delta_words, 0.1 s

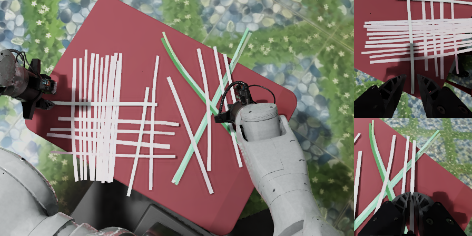R 159 1146 250, -8 91 40, 98 0 20, 7. L -328 1123 272, 26 96 -2, -9 0 -100, 24. Camera 1172, 0 98 19, 100 0 0

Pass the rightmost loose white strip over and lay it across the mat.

R left 10 up 22 tipaway 1 ccw 3 close 6 L right 39 up 38 near 1 cw 6 open 1
